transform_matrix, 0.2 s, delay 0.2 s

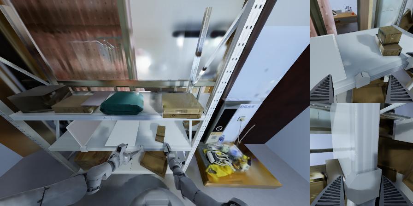R 543 -102 -16, 89 14 -44, -44 0 -90, 81. L 459 201 134, 76 -30 -58, -37 -93 0, 117. Base. Camera 56 26 838, 84 0 -54, 0 -100 1
right matrix: 0.128 -0.443 0.888 0.543 -0.990 -0.003 0.141 -0.102 -0.059 -0.897 -0.439 -0.016; gripper: 0.081
left matrix: 0.536 -0.369 0.759 0.459 -0.215 -0.929 -0.300 0.201 0.816 -0.003 -0.577 0.134; gripper: 0.117
base: 0.000 0.000 0.000

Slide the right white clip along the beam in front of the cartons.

right matrix: 0.129 -0.443 0.887 0.544 -0.990 -0.004 0.141 -0.083 -0.059 -0.897 -0.439 -0.016; gripper: 0.040
left matrix: 0.534 -0.370 0.760 0.459 -0.217 -0.929 -0.300 0.201 0.817 -0.005 -0.577 0.134; gripper: 0.120
base: 0.000 0.000 0.001
